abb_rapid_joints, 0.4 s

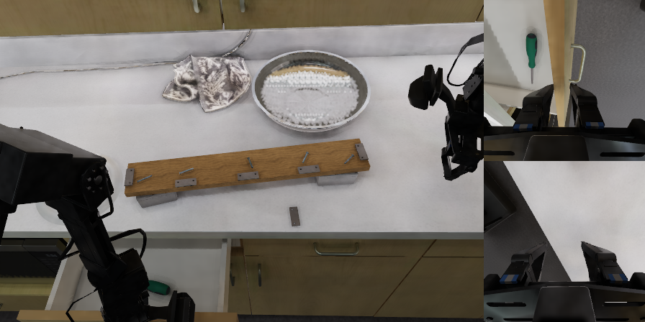R joints -19 27 17 0 46 -81, 375 -438 135, -1 0 -100, 87 -49 -1, 62. L joints -34 50 49 122 21 -59, 226 226 -39, 20 23 -95, -97 16 -17, 29. Camera -6 -18 715, 61 -3 -79, -13 -99 -6
T_ROB_R: MoveAbsJ [-19.1,27.2,17.1,-0.1,46.3,-81.5], vmax, fine, tool0;
T_ROB_R: g_MoveTo 62.1;
T_ROB_L: MoveAbsJ [-33.5,49.8,49.0,121.8,21.4,-59.0], vmax, fine, tool0;
T_ROB_L: g_MoveTo 28.5;

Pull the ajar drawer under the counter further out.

T_ROB_R: g_MoveTo 63.3;
T_ROB_L: MoveAbsJ [-35.0,52.8,51.7,125.2,22.3,-63.3], vmax, fine, tool0;
T_ROB_L: g_MoveTo 35.6;
